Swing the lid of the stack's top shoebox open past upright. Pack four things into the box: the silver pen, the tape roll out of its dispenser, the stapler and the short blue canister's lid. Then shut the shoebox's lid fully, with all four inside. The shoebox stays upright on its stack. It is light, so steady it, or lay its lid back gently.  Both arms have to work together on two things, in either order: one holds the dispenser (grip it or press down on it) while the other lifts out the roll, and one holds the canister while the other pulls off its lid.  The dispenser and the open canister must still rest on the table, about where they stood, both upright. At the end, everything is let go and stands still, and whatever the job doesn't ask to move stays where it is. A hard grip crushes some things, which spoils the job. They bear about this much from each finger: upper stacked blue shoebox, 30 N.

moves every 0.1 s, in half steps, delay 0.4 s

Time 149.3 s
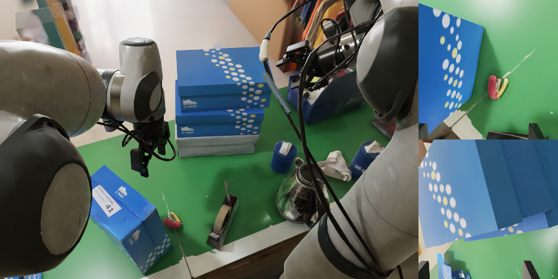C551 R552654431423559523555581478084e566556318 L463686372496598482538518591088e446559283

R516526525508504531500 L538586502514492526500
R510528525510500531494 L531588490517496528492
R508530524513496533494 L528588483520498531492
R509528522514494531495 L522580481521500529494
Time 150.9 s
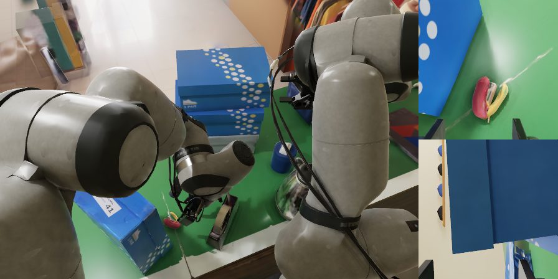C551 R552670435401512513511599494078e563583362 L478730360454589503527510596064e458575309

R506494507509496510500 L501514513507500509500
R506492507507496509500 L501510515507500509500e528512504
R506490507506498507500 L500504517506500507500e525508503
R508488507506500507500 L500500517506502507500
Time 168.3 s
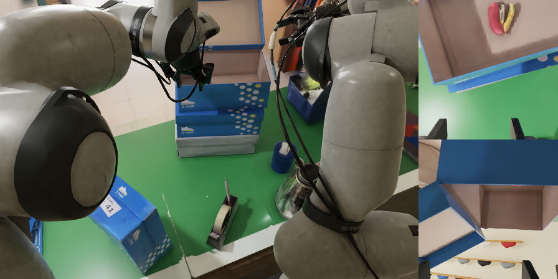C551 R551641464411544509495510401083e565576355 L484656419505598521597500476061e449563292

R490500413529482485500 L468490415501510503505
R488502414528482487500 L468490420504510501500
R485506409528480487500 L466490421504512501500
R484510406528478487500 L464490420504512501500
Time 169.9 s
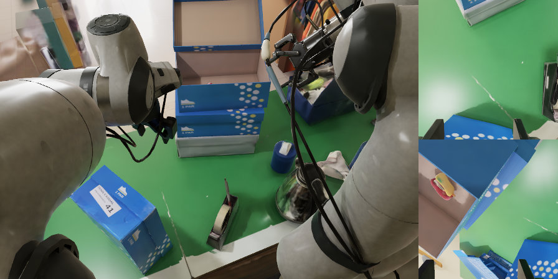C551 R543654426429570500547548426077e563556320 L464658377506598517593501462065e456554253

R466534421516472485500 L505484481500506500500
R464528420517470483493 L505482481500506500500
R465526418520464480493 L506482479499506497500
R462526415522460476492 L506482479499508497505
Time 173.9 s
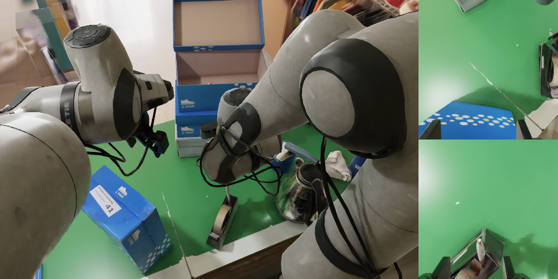C551 R513712380497600505594501535051e549556316 L461657367508598516590500457071e457555242

R501518503504498501500
R499538502506498502500
R500558500507498503500
R501570498507498503500
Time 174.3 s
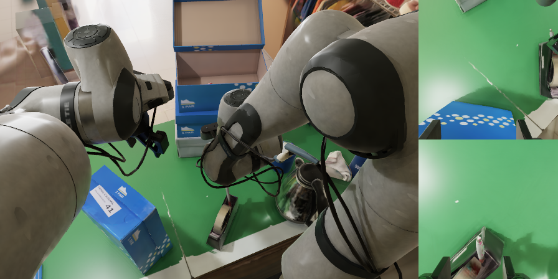C551 R514712380497600505594501534051e549556317 L461657367508598516590500457071e457555242

R500576500507500505500
R499578502507500505500
R499558504
R499536504
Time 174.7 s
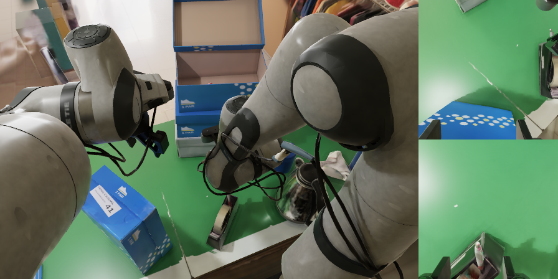C551 R514717380495599509593501535051e546558322 L461657367508598516590500457071e457555242

R498518506500500500460
R494504511500500500460
R494500511500500500460
R495500509500500500463
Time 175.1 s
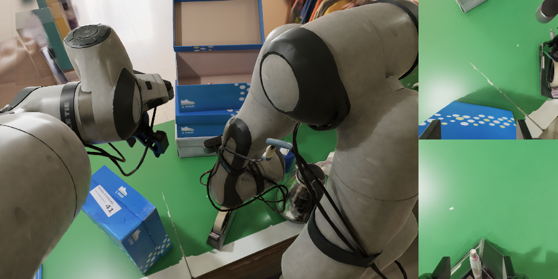C551 R514727379494599512593502536051e541562331 L461657367507598516590500457071e457555242

R498500506500500500472
R499502502500500500482
R500502500498500499491
R500502500498500499491
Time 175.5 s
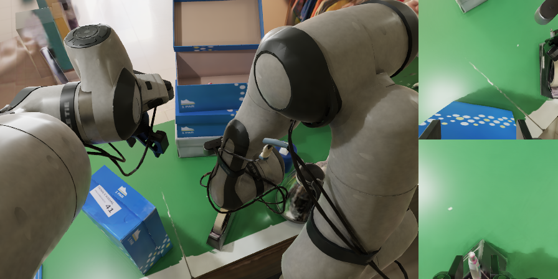C551 R514727380493599513593502536019e540563333 L461657367507598516590500457071e457555242

R500502500498500499491
hold
hold
hold
hold
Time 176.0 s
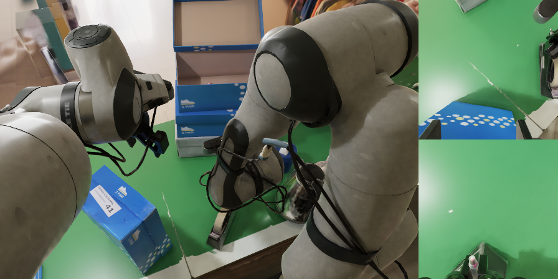C551 R513727381493599513594502535010e540563333 L461657367507598516590500457071e457555242

R497462514
R492422527
R490382533494500498491
R490348533493500495491
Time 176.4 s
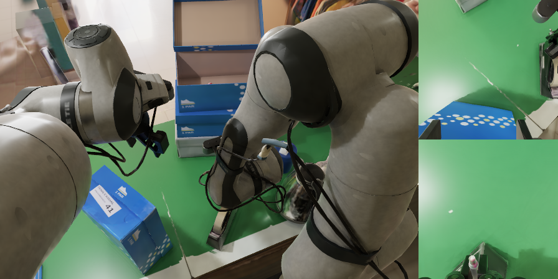C551 R513727381493599512594502535010e540563332 L461657367507598516590500457071e457555242

R497328520488500493491
R507324505485500490491
R510370495488500493491
R514420492495500496491
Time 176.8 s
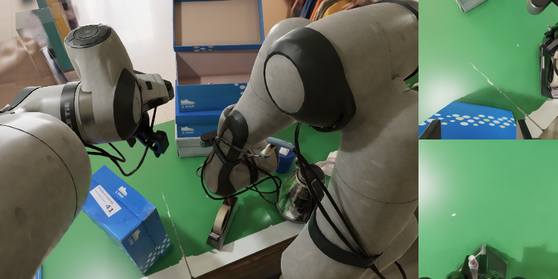C551 R511718385496600507593501536010e545559324 L461657367507598516590500457071e457555242

R514466490
R514492490
R514498492
R513498494
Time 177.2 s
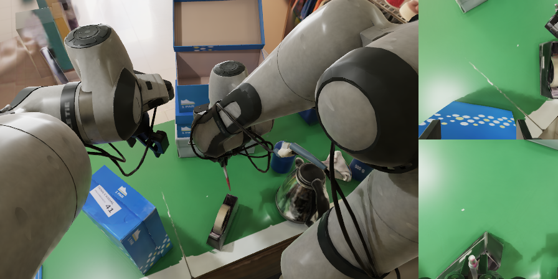C551 R510697387500600500593500536010e553554310 L461657367507598516590500457071e457555242

R510496495
R508496497
R505494498
R504494500
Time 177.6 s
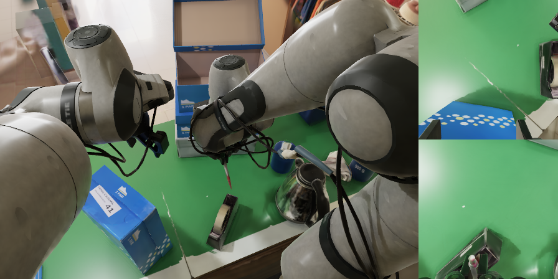C551 R511697386500600500593500536010e554554308 L461657367507598516590500457071e457555242

R503494499
R502496501
hold
hold
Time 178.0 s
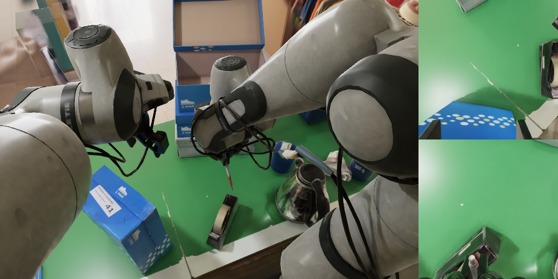C551 R511697385500600499593500536010e554554307 L461657367507598516590500457071e457555242

hold
hold
hold
hold
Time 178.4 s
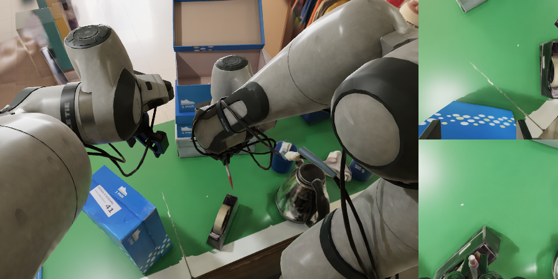C551 R511696385500600500593500536010e555554306 L461657367507598516590500457071e457555242

hold
hold
hold
hold
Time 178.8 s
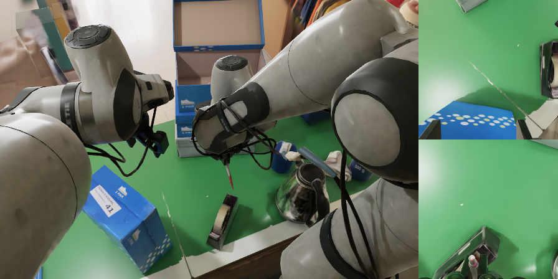C551 R512696385500600500593500536009e555554306 L461657367507598516590500457071e457555242

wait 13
R500474517499506502491
R502448533497512501491
R504434540497516501491
R506420545496522500491
R506412545493526502491
R506416541493528502491
R503414542493530502491
R502414541492530503491
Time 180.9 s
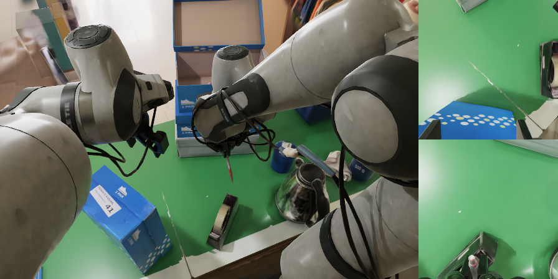C551 R512690392500600500595500530009e555554306 L461657367507598516590500457071e457555242

R500420539490528503491
R500420540490530503491
R496420544490532505491
R493428542490530505491
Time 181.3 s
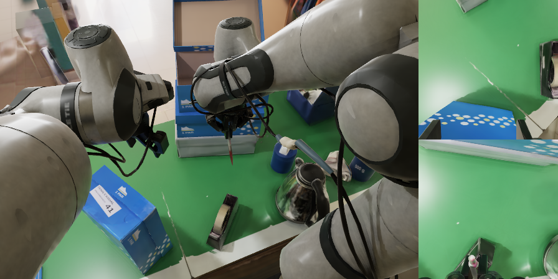C551 R514679400500600499599500516009e556554306 L461657367507598516590500457071e457555242

R487434551489534507491
R484440558489538507491
R483456549489532507491
R481462557489534507491
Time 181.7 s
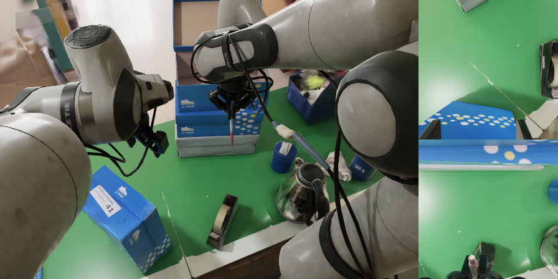C551 R516667408500600498600500502009e556554307 L461657367507598516590500457071e457555242

R478464564489536507491
R476468557489532507491
R475462561489532507491 L511526489499500497500
R474456563489534507491 L521552478
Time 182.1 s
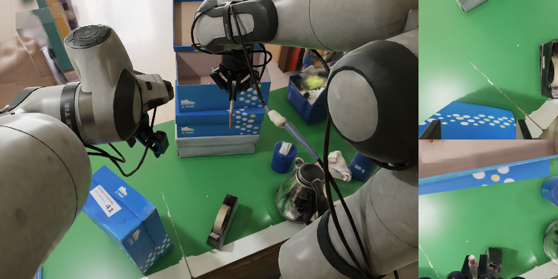C551 R516659417499600497599501485009e555555311 L461657367507598516590500457071e457555242

R472452562491534507491 L530570473500498496500
R471450564491534507491 L538582472499496491500
R470450563489534507491 L544588474499496487500
R469454559488532508491 L545586478499496487500
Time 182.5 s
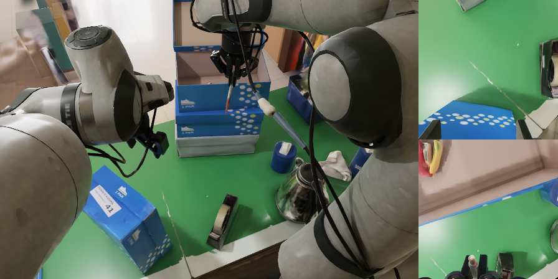C551 R516654427498600496595501468009e553556319 L461659366507599516590501457071e457555242

R469464559488534508491 L548588482499498487500
R469472559488534508491 L549590482501498487500
R469478554488532508491 L551586485501500487500
R467498554488532508491 L558582483502504488500
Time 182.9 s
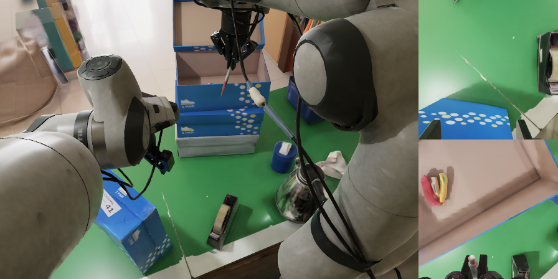C551 R515647438497600496588501452009e550559327 L464671361508598515591499457071e457555243

R466518556488534508491 L566580484504506491500
R466528551488532508491 L568572485505508491500
R468544533490522509491 L574570481507508494500
R470554517490512509491 L577568478508506497500
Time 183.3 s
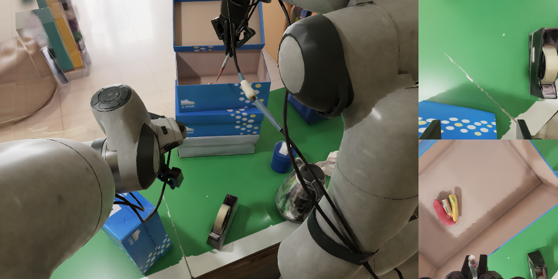C551 R515644447495600495578501437009e548563335 L470683358512598516591496458071e456554249

R473556503493506508491 L573562476507506498500
R473558498496504509491 L573566472
R472560496496502509491 L571568471503498497500
R474560490496502509491 L566568472503496497500
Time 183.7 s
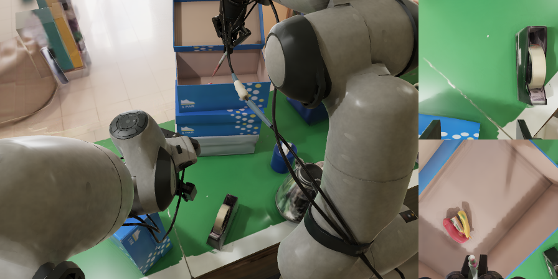C551 R514651454494600492569498428009e546567342 L480692355514597519589496455071e456554256

R475562486498502510491 L566574472502494494500
R475564486498500510491 L564578471502492494500
R474560484498500510491 L559576473501492496500
R474542484498500510491 L544562480500492496500
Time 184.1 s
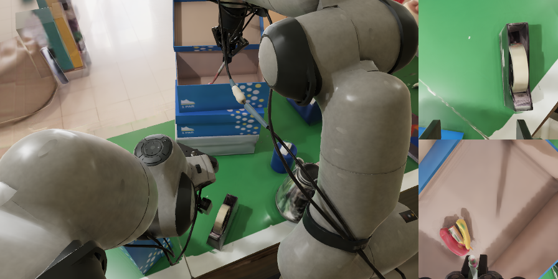C551 R514661455495599491568497427009e544570346 L489701351514597522588498452071e457555264

R472534483498498510491 L535556487499494497500
R472526483498498510491 L526550495501494498500
R472524483498498510491 L523546500501494498500
R470522484498498510491 L525542503501494498500
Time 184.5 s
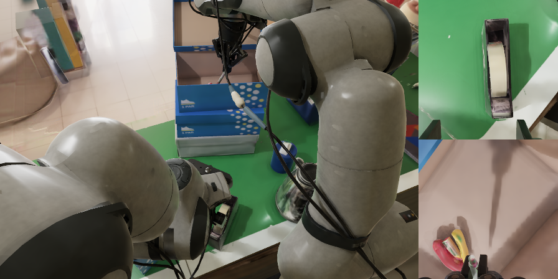C551 R514671456494600492567498426009e544571348 L498710346515596524588498453071e460557274

R470520484498496510491 L522538504
R470516484496496509491 L519534507
R470514484496496509491 L515532506
R471512485498496510491 L512530507501494498500
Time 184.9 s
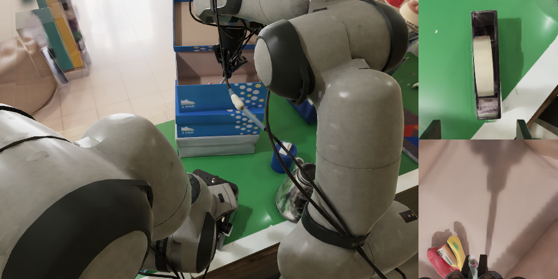C551 R514675455494600492567498426009e543572349 L501715344516596525589498454071e462560282

R471512487498496510491 L513528505501494498500
R471510487498496510491 L513526505
R471506485498496510491 L514522503
R471502485498496510491 L511516504
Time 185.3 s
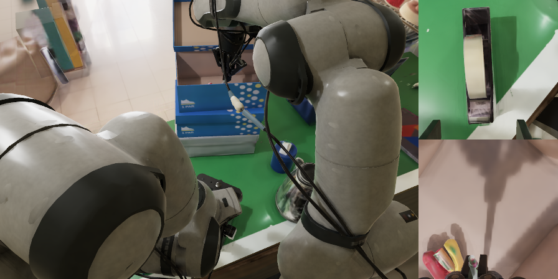C551 R514678455495599492567497426009e543573349 L503718344516595525589497454071e464562287

R470500484498496510521 L509512504
R470500484498496510521 L509510505
R470500484498496510520 L507510505
R477498487499496508511 L505510504
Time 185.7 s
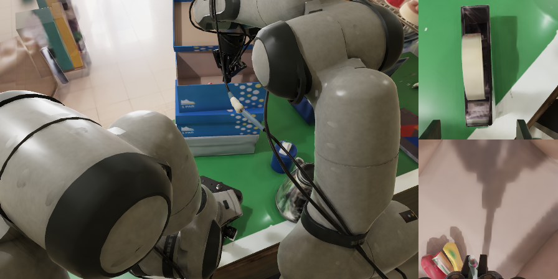C551 R514679455495600492567497425009e543573350 L504720344516595526589497454071e465563289

R487496489500498506500 L501508503
R495496492 L499506504
R500494494 L497502503
R502494494 L497500503
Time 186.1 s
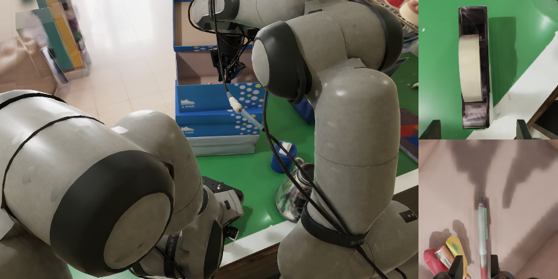C551 R511680454492599491567499426031e543573350 L505721344517595526589496455071e466564291

R501494496
R501496498
hold
hold
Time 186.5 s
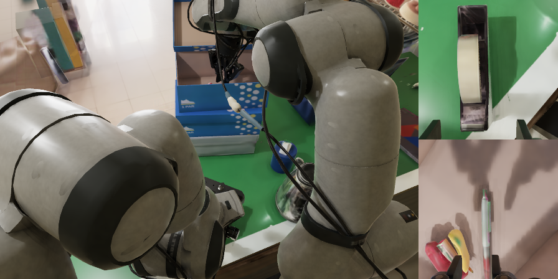C551 R511680454490599491568500427031e543573349 L505722344516595526590496456071e466565292

hold
hold
hold
hold
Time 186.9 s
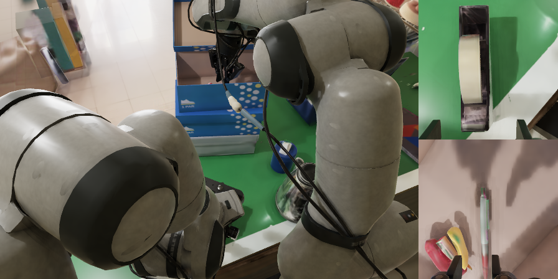C551 R511679453490599491568500427031e543572349 L505722344516595526590496456071e466565292

hold
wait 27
R501470498 L501514498500498500500
R501440498 L501530498502496501500
R501416496 L501542498
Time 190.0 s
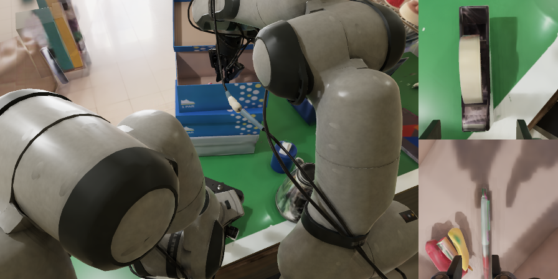C551 R511679454490599491568500427030e543572349 L505721344516595526590497456071e466565292

R505398487 L503558499501494503500
R508390479 L504568500501492503500
R511392476 L509570504501492503500
R511406453 L514572508502492501500
R510420433 L515574510502490501500
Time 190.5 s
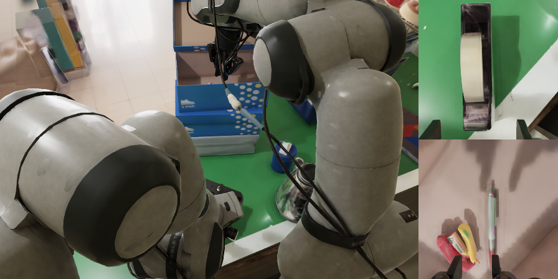C551 R509671455489599492568502427030e544571348 L504724344515595527590498457071e468567294

R509434420496500494500 L513572511502490501500
R507466402496500494500 L513558511503490499500
R506494387498498493500 L514542509503492499500
R510514382498498493500 L514530509503494499500e524532522
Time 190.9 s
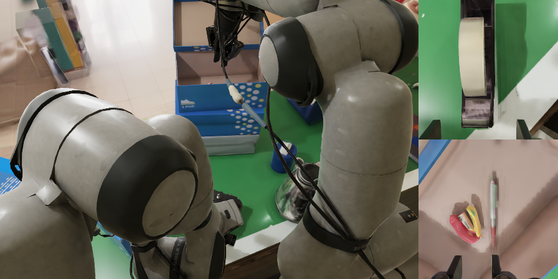C551 R508657453487599492568503426030e545568343 L503731343513595527591500458071e471572301

R512532383500498494500 L514522509503494499460
R515542386500496494500 L514516508501494498460
R520546392501496496500 L515516506501496496460
R520554396501494496500 L511514506501496498460
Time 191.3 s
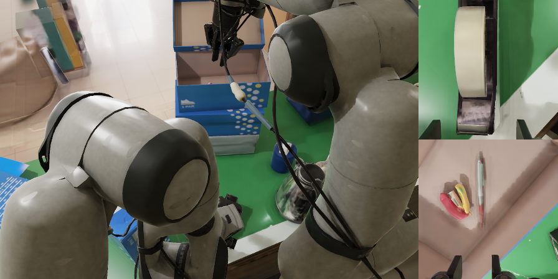C551 R506653442487599490568501427030e547563336 L503736343511595528592501460071e474577306

R521558399501492498500 L505514504501498498460
R520556403501490498500 L506510500501500498460
R519558405500486500507 L511508498499502497468
R517558404499484502507 L511508498499502497468e510504497
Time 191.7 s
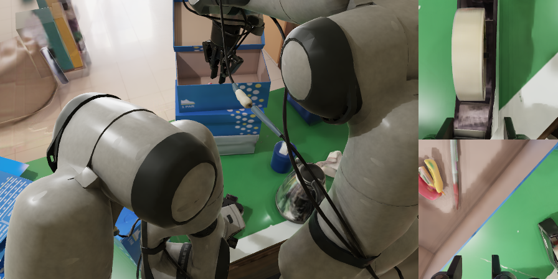C551 R506660430488598488569500428030e549559328 L504737344511595529593501462040e476578306

R516556408499484504505 L511508498497502497468e510502495
R514556407500482506500 L511508498
R511556408499482508500 L511508498
R509554409497482507500 L512508496
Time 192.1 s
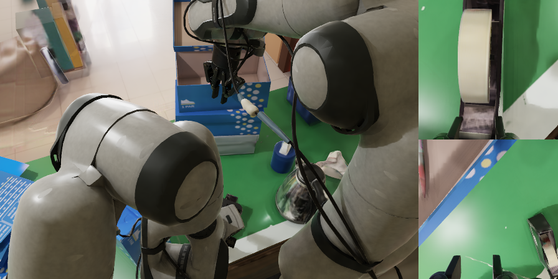C551 R507669418489598485572498430037e550557323 L503737344511595530593501463033e476579306

R508552407497482507509 L512508496
R506552406497480507509 L512508496
R507548408497482507506 L512508496
R507550408497482507500 L512508496
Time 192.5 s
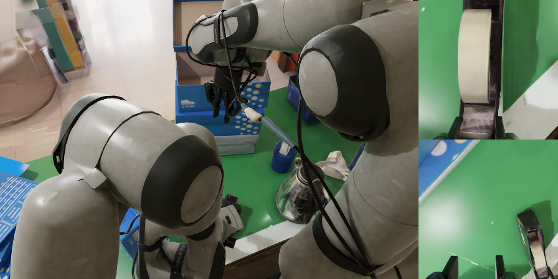C551 R508679408488598482576497435037e551557320 L503737344511595531593501463033e477579306

R508550407497482507500 L512508496
R506550410499482508500 L512508496
R508552411499482508508 L512508496
R508554411497482507508 L512508496
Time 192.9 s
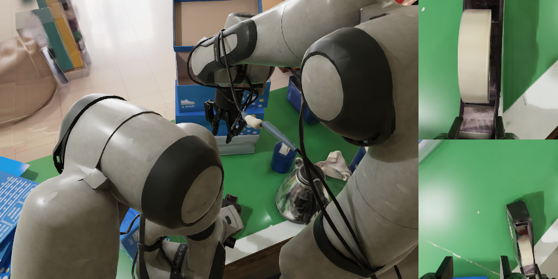C551 R508688397487597477581496441047e551556319 L503737344511595531593501463033e477579306

R508554416497482507506 L512508496
R508558417497482507500 L512508496e510500495
R508562422497482507500 L512508496e510500495
R508562428498482506500 L512508496
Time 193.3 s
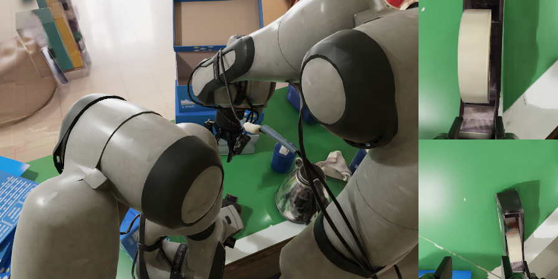C551 R509697385487595473585497447055e551556318 L503737344511595531593501463033e477579306

R508548445499486504500 L512508496
R509544454499488504508 L512508496
R507538460499488504508 L512508496
R507534464499490504506 L512508496
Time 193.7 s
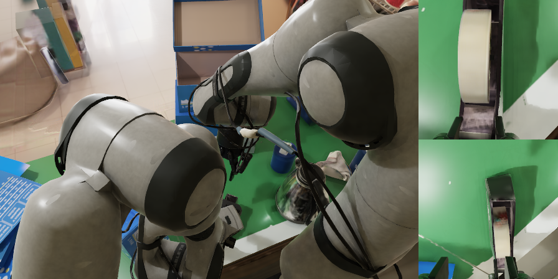C551 R509706375486594470588498453055e550556319 L503737344511594531593501462033e478579305

R506532466499490504500 L512508496
R505528470499490504500 L512508496
R506524472501492503500 L512508496
R505520474501492503500 L512508496
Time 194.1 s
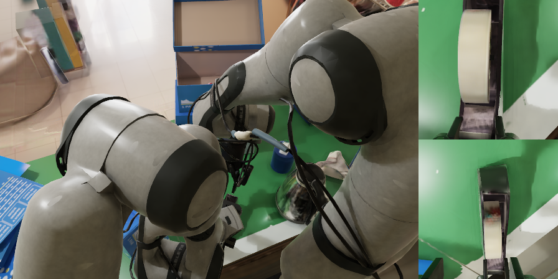C551 R510711370486593467590498457063e548557321 L503737344511594531593501462033e478579305

R505518474501492503500 L512508496
R505518474501492503500 L512508496
R507516477501492503500 L512508496
R507512481501494503500 L512508496
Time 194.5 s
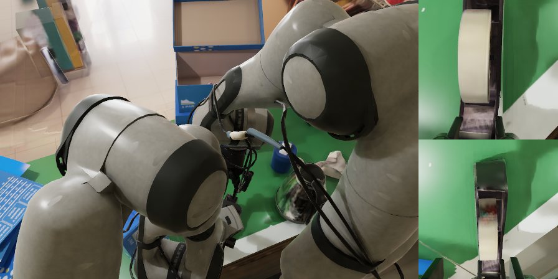C551 R510715367486593466591499459063e546558324 L503737344511594531593501462033e478579305

R506508485 L512508496
R505506487 L512508496
R505504487 L512508496
R507502488 L512508496
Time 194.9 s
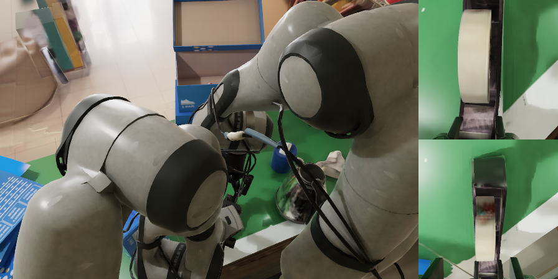C551 R510717365486593465592499460063e546559325 L503737344511594531593501462033e478579305

R506502489 L511508498
R503500493 L512508496
R501498496 L512508496e508500497
R501496498 L512508496
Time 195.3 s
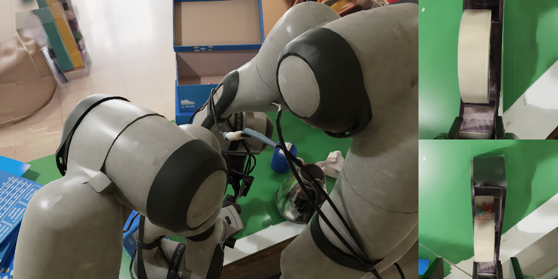C551 R510717365486593465592499461063e545559325 L503737344511594531593501462033e478579305

R500494500 L512508496
R500494500 L512508496
R500494500 L512508496
R500494500 L512508496
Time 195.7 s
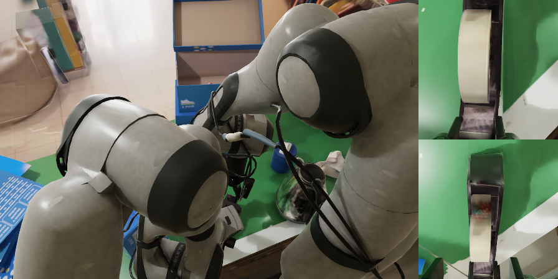C551 R511718363486593465593500462063e545559325 L503737344512594531593501462033e479579305

R500496500 L512508496
L512508496
L512508496
L512508496
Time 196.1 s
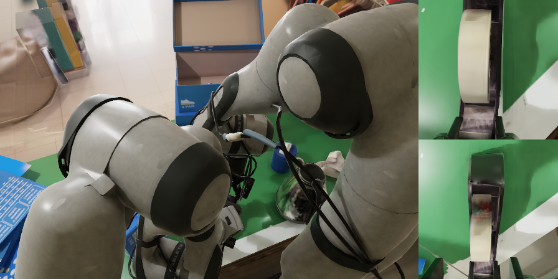C551 R511718364486593466593500462063e545559324 L503737344512594531593501462033e479579304

L512508496
R498520493 L512508496
R497540484 L512508496
R495560479498502499500 L512508496
